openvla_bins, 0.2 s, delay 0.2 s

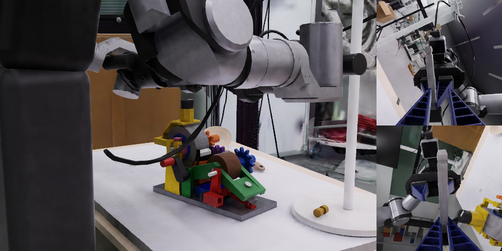R 50 -101 1087, -50 -7 86, 35 90 27, 10. L 52 -128 1120, 70 -1 -71, -36 -86 -35, 25. Camera 385, 0 -98 -21

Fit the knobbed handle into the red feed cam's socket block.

126 128 125 126 128 122 0 123 123 121 134 126 125 64
